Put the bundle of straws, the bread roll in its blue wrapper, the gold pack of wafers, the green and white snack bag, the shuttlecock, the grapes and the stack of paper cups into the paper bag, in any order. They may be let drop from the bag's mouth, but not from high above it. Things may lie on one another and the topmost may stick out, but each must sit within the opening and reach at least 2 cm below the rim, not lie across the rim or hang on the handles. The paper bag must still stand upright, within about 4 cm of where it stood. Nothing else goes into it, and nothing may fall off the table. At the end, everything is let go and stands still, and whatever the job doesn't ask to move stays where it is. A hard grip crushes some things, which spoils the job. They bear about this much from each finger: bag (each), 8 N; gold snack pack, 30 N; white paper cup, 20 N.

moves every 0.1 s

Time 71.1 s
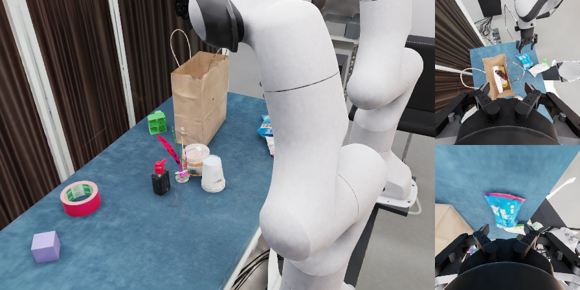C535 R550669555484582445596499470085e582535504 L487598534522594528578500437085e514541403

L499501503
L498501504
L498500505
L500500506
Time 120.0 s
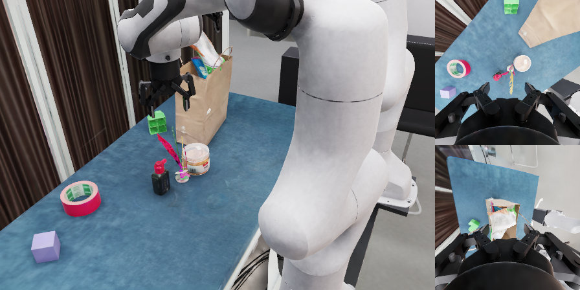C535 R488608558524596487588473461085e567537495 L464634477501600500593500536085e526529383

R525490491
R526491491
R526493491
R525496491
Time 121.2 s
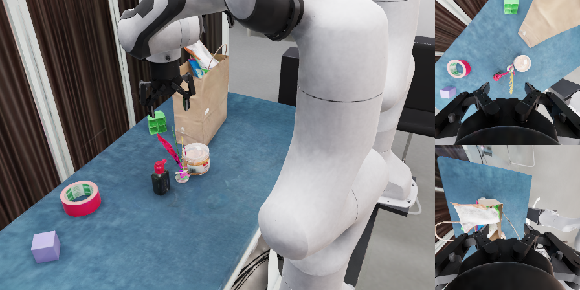C535 R498603553524596486588472461085e577532489 L464634477501600500593500536085e526529383

R509503500504499500500
R507504501504499500500
R506504501504499500500
R505504501504499500500
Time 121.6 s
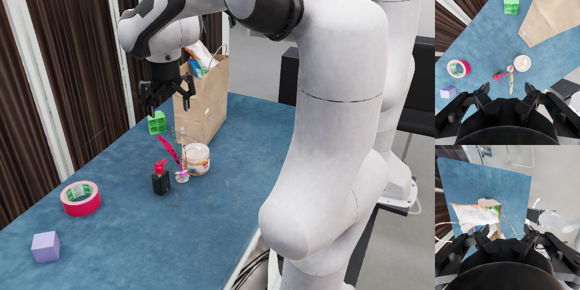C535 R499603553524596487588472461085e578531489 L464634477501600500593500536085e526529383

R504503500503499500500
R503501498
R501500498
hold
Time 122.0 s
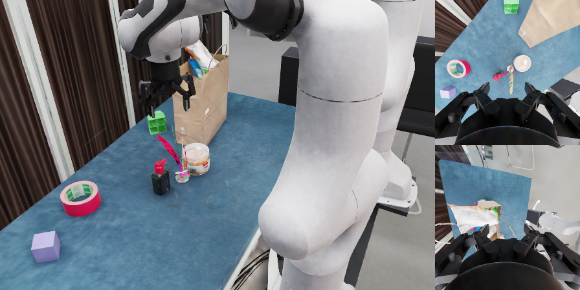C535 R501604553525596490588473462085e579530488 L464634477501600500593500536085e526529383

hold
hold
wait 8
R489501506
R480501512
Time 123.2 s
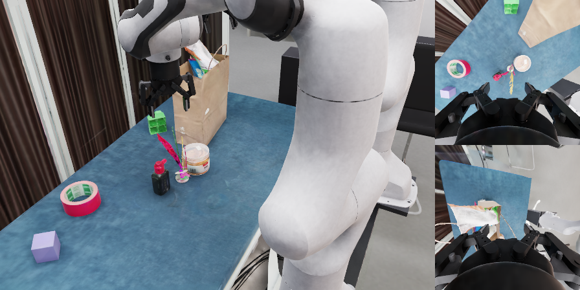C535 R500604553524596490588474461085e579531488 L464634477501600500593500536085e526529383

R468501519
R460501523
R456501525
R454501525
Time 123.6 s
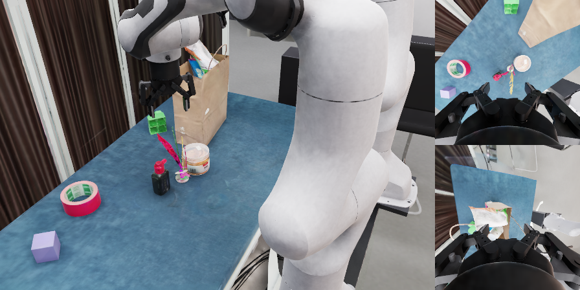C535 R491605559524597492589475461085e571535493 L464634477501600500593500536085e526529383

R456504524
R456507523497501499500
R468517516497501500500
R478526509496501500500
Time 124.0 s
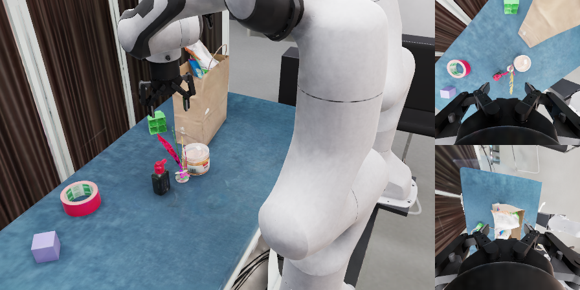C535 R481609566525597493588475461085e561542500 L464634477501600500593500536085e526529383

R489533501496501500500
R494535498497500501500
R500528494498500502500
R507522490498500502500
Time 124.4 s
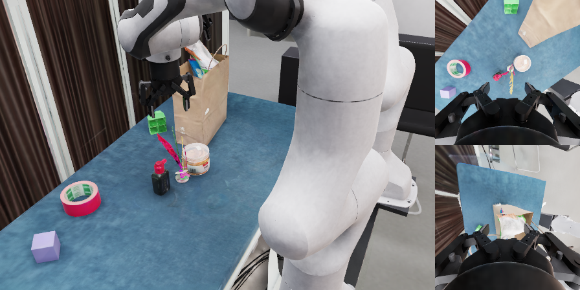C535 R480620568526596492588473461085e558545502 L464634477501600500593500536085e526529383

R514510487498501502500
R519500485498501502500
R521491484498501502500
R521485484498501503500
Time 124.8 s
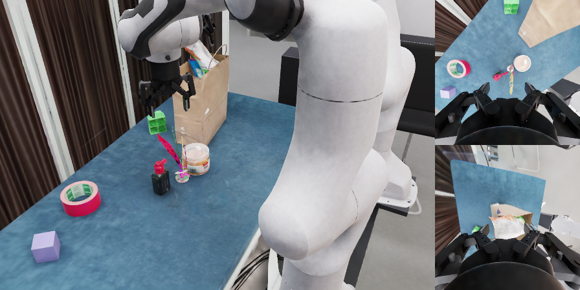C535 R483622566526596491588472461085e560543500 L464634477501600500593500536085e526529383

R520484485499500503500
R520484485
R520487485
R521488486
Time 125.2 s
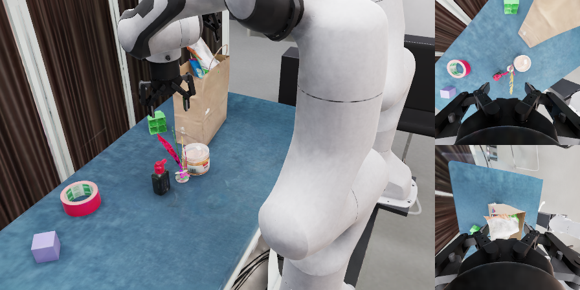C535 R487618564525596491588473461085e565539497 L464634477501600500593500536085e526529383

R522490486
R523491486
R523492487
R523492487
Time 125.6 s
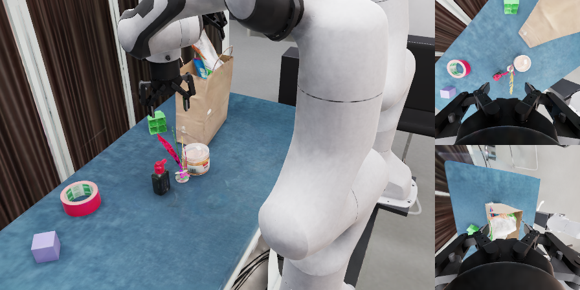C535 R492616561525596490588473460085e569536495 L464634477501600500593500536085e526529383

R524493487
R523494488
R520495490
R518496491
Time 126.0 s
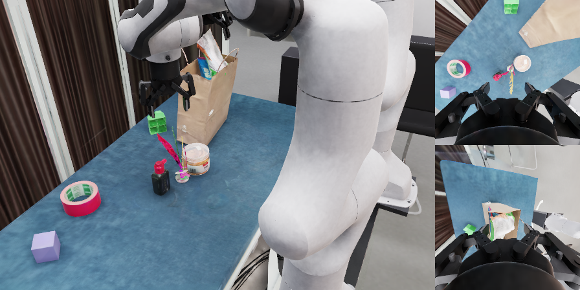C535 R496615559524596490588474460085e573534493 L464634477501600500593500536085e526529383

R517497492
R516498493
R516498494
R517498494
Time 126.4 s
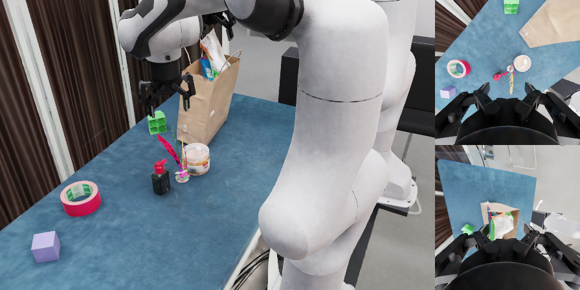C535 R498615558524596490588474460085e575533491 L464634477501600500593500536085e526529383

R517497494
R514497495
R512497496
R509498497
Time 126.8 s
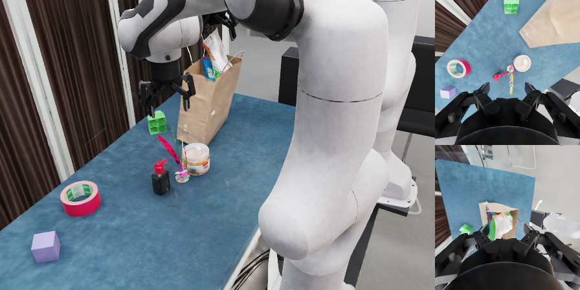C535 R500615557524596490588473460085e577532490 L464634477501600500593500536085e526529383

R508498498
R507498498
R507498498
R507498498
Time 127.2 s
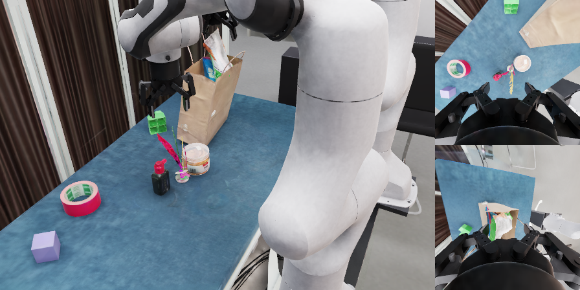C535 R501615557524596490588474460085e577531490 L464634477501600500593500536085e526529383

R505498499
R503498499
hold
R498500499
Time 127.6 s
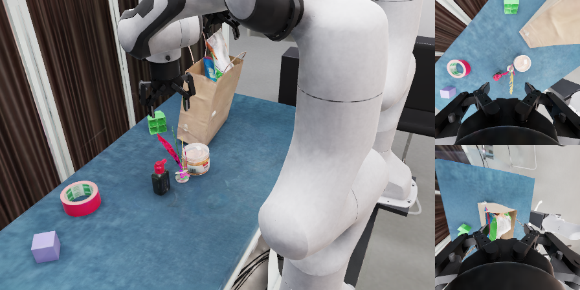C535 R502614556524597490589474461085e579531489 L464634477501600500593500536085e526529383

R497501499
R497501500
R498501501
R499501502
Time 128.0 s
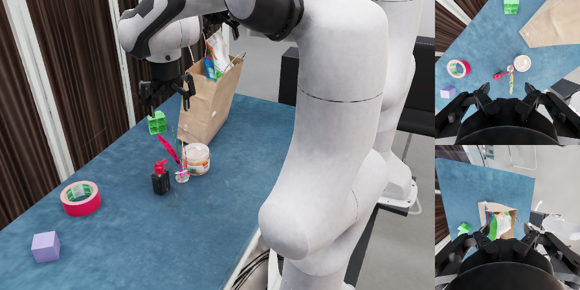C535 R502614556524597490589474462085e579531489 L464634477501600500593500536085e526529383

R499501502
R499501502
R499501501
R499501501
R494502503
R489502505
R485502507
R481502508
R479501509
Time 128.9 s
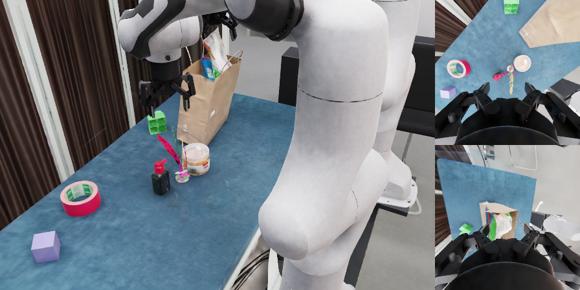C535 R500615557524597491589475462085e577532490 L464634477501600500593500536085e526529383

R478501509
R479501508
R480500507
R482500505
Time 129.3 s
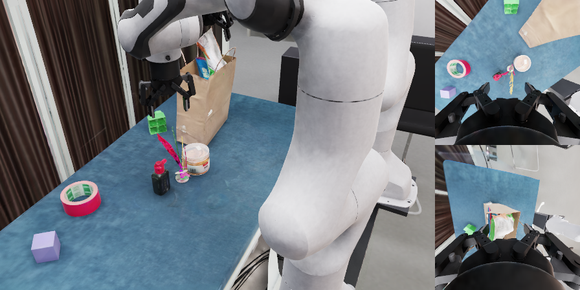C535 R495616560523597492589475462085e573534492 L464634477501600500593500536085e526529383

R483500504
R485499503498502499500
R485499502497502499500
R486499501497502499500
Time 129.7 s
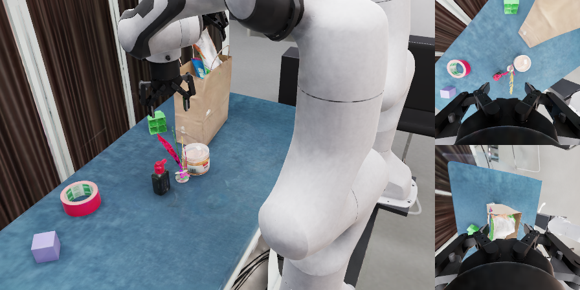C535 R492617562523597493589476463085e570535494 L464634477501600500593500536085e526529383

R485499501497502499500
R485499500497502499500
R485499500497502499500
R483499500497503499500
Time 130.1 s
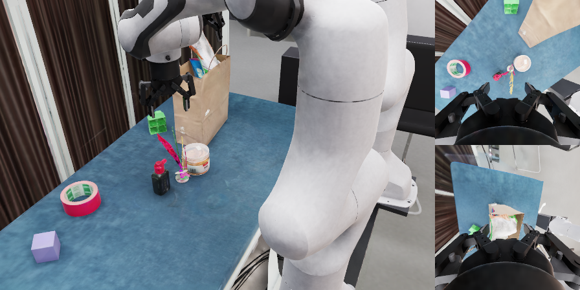C535 R488618564524597493589475463085e567538496 L464634477501600500593500536085e526529383

R482498501497503499500
R480497501497503500500
R479496502497502500500
R480489502496502500500
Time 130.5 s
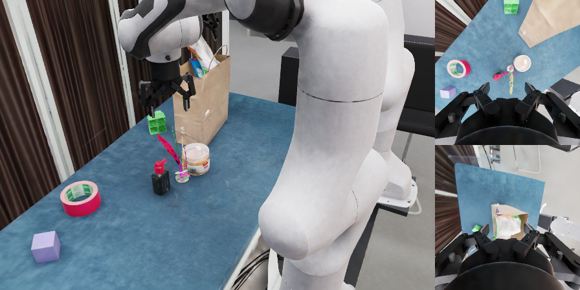C535 R484618566524597493589475462085e563540498 L464634477501600500593500536085e526529383

R480483501496502500500
R481470500496503500500
R482460499496503500500
R483456499496502501500
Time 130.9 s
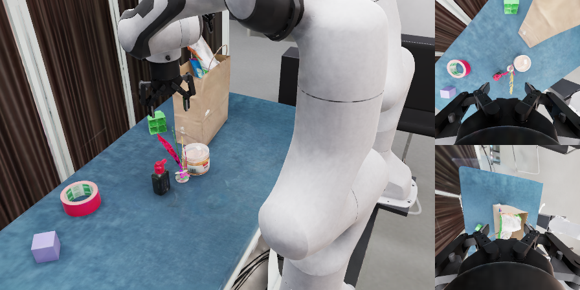C535 R481610567525597493589474462085e560543500 L464634477501600500593500536085e526529383

R484456499496502501500
R487470498496502501500
R489484497496502501500
R492495496496502501500
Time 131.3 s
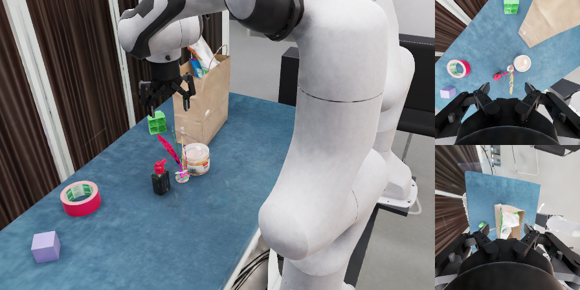C535 R479601568525597494589475462085e558545501 L464634477501600500593500536085e526529383

R494500495495502500500
R495500494495502500500
R496499494495502501500
R496498496497502501500
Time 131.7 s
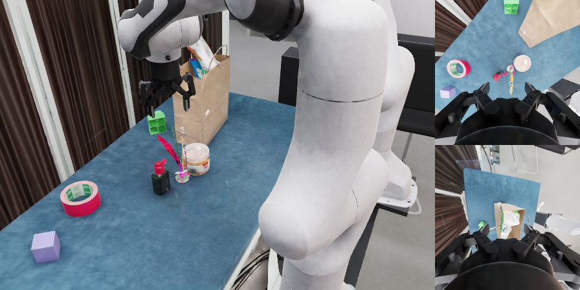C535 R478602567525596492589474462085e556547502 L464634477501600500593500536085e526529383

R498497498
R500498500
hold
hold
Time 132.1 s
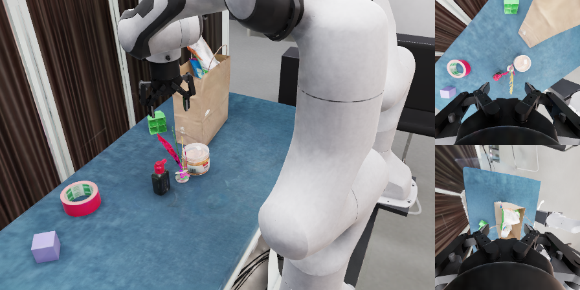C535 R477601567524596490588474461085e556548503 L464634477501600500593500536085e526529383

hold
hold
hold
hold
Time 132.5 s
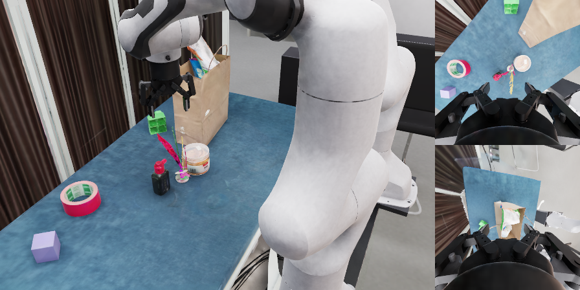C535 R477601567524596490588474461085e556547503 L464634477501600499593500536085e526529383

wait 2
R508500493500499501500 L500511500
R516499487501499502500 L500522500
R526499478501499503500 L500535500
R534497471502499505500 L499545502
R541495465503499506500 L498551504
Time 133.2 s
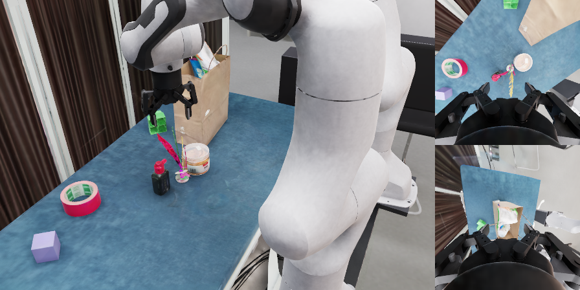C535 R481601564523597490589475461085e562542499 L465642475501600500593499536085e525530385

R545495461503500506500 L496553505
R548497459503500506500 L495547506
R549499459504499506500 L495541506
R548502460504499506500 L494534506
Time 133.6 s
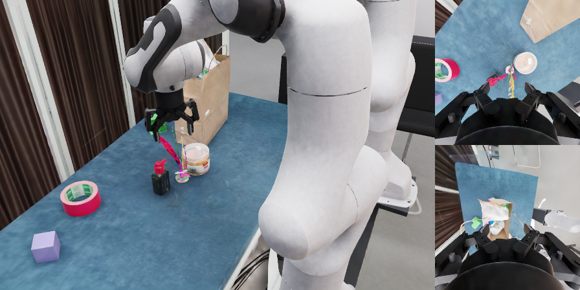C535 R491599554518598491590480461085e576532490 L466654475502600500593498536085e521532389

R547503460504499506500 L494530505
R547503461504499507500 L493521505
R546503462504499507500 L493514504
R546503463504499507500 L493509504500500502460
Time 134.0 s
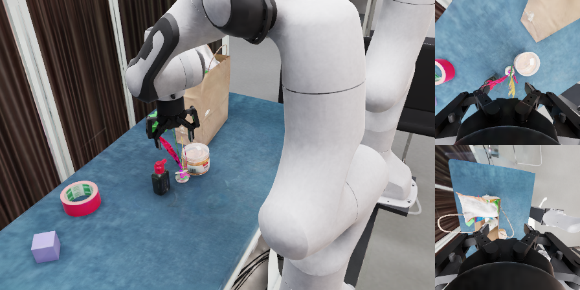C535 R502598545514599493590484460085e590527480 L466659476503600500593497536083e519534391

R545503463505499507500 L493506504500500503460
R544503463505499507500 L493506504500500503460
R543503463505499507500 L494506503499500502460
R543503463505499507500 L495506503499500502460
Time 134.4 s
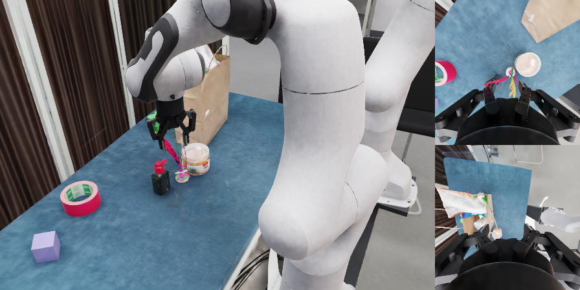C535 R513597535510599495591489460085e605526471 L465660476501600500594499535052e518534391

R543504464505499508500 L496505503499499501460
R542504464505499508500 L496503503500499501460
R542504464504499508500 L497501503500499500461
R536505468504499507500 L498499503500500500470
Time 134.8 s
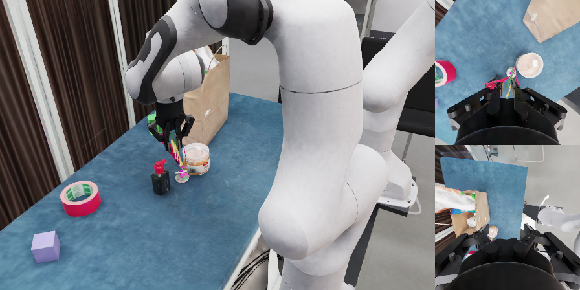C535 R524596526506600497591494460085e619528461 L465661476500600500593500536017e518534392

R530505472504499507500 L499498502500500500479
R519506481503499506500 L500498501500500500487
R511507488502499505500
R504508493502499503500
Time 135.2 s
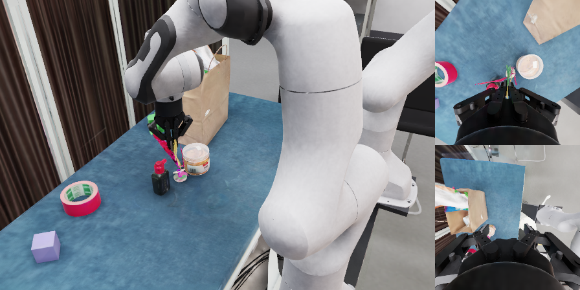C535 R531596521502600499591497459085e629532455 L464661477500600500593500536003e517534393

R500508496501499503500 L502500499
R499508497 L502490499
R498507497 L502480499
R500506496 L502466501500503500497
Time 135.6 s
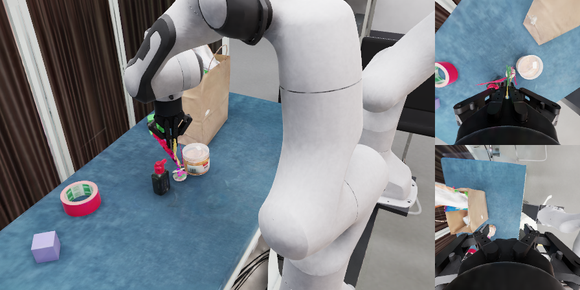C535 R530597521501600500592499460085e630532455 L463659477500600501593500536003e518534392

R501503497 L503453501500505500497
R501500498 L505451500500506500497
R501499500 L506447500500509500497
R501499501 L508447500501511500497
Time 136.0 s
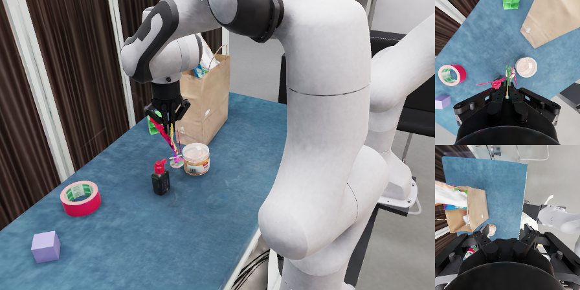C535 R530598520500600500592500460085e631533455 L463647479498600501595501532003e521532389

L508450500501512500497
L509450502501514500497
L509449503501515500497
L510452504501515500497
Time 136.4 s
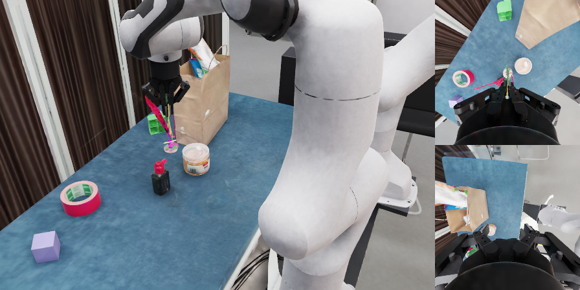C535 R531598520499600500592500460085e632533455 L462633481496600502598504522003e525530385

L510453504501516500497
L510456504501516499497
L509461503501515499497
L509467502501513499497
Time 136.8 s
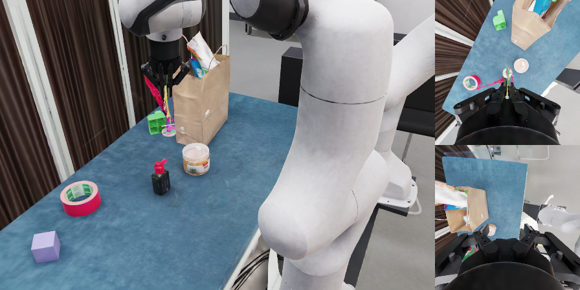C535 R531598520499600500592500460085e632533455 L463623483494600504599505511003e527529382

L509476501501510498497
L510481500501509498497
L510483499501508498497
L511484499501507497497
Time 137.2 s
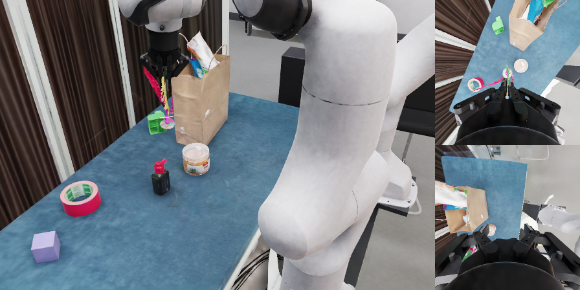C535 R530598520500600500592500460085e631533455 L462617484493600505600507503003e528528381

R500498501 L511484499500507497497
R500498501 L511484499500507497497
R500498501 L511484500501507497497
R500498501 L511485500501507497497
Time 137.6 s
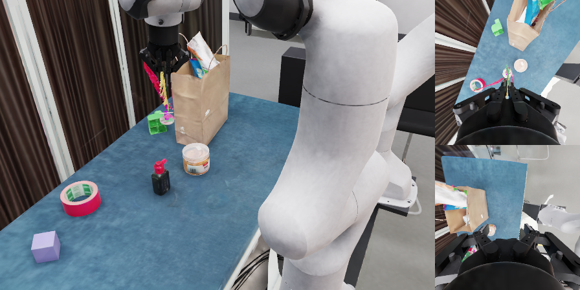C535 R530598520500600500592500460085e631533455 L462614485493600505600507500003e529528381

R500498501 L511487499501506497497
R500498501 L511490498501505497497
L512493497501504497497
L512494497501503497497
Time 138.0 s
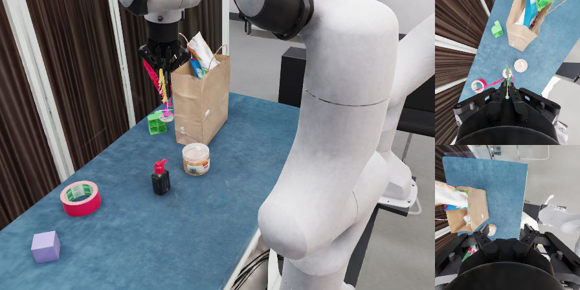C535 R530598520499600500592500460085e631533455 L462612485492600505600508498003e529528381

L512495497500503497497
L512495497500503497497
L510495497501503497497
L507496497
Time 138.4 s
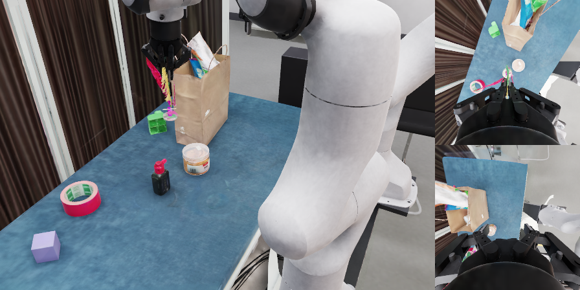C535 R530598520500600500592500460085e631533455 L465611485495600506600505496003e530528380

L503499497
L500501497
L499503497
L498504498
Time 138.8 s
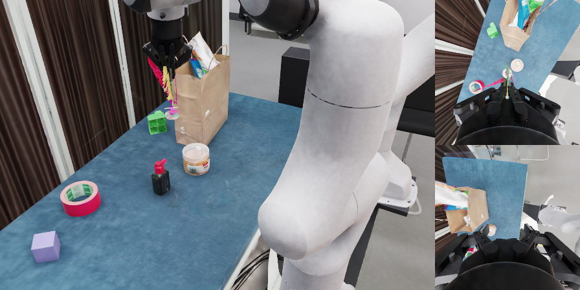C535 R530598520500600500592500460085e631533455 L466610485496600506600505495003e530528379

L498502499
L498501500
hold
hold
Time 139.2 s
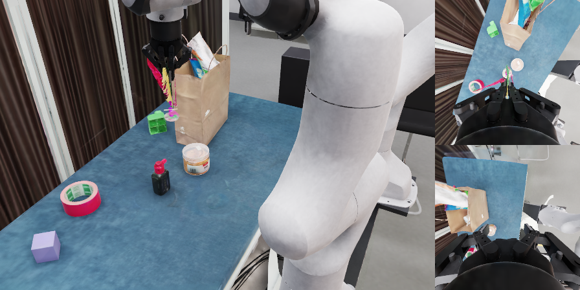C535 R530598520500600500592500460085e631533455 L465611484496600506600504495003e530528379

hold
hold
hold
hold
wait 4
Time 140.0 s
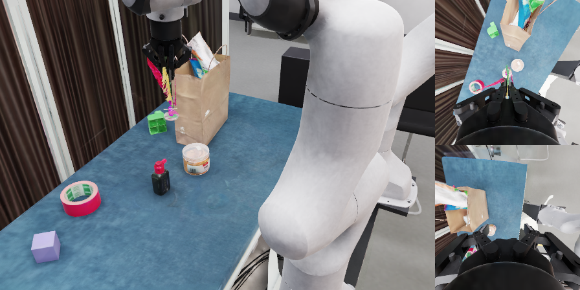C535 R530598520500600500592500460085e631533455 L465611484496600506600505495003e530528379

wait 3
L501492507500503501497
L501484514500507501497
L501469528501513502497
L501457539501518503497
L502453547501521503497
